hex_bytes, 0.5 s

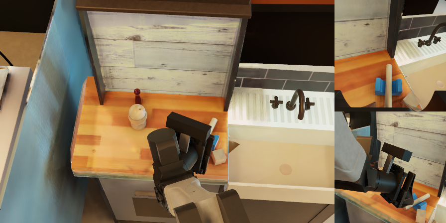R 73 956 424, 43 48 77, 89 -10 -44, 46. Camera 1017, 0 88 48, 100 0 0

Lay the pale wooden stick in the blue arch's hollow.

86982B66D7F37EF80B41F
